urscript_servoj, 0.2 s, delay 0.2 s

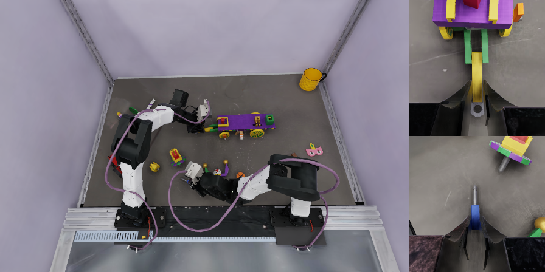R joints 77 104 38 38 17 7, 136 103 27, 45 76 -47, 86 -51 0, 11. L joints -21 118 78 -22 44 53, 394 55 35, 7 -77 -63, -100 -9 1, 14. Camera -162 12 954, 49 4 -87, 0 -100 -4
servoj([1.3509, 1.8229, 0.6570, 0.6655, 0.2882, 0.1282]) # right
rq_move(223) # right
servoj([-0.3615, 2.0547, 1.3641, -0.3827, 0.7710, 0.9176]) # left
rq_move(216) # left

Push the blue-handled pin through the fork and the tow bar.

servoj([1.3421, 1.7449, 0.6701, 0.5593, 0.3087, 0.1485]) # right
rq_move(255) # right
rq_move(255) # left
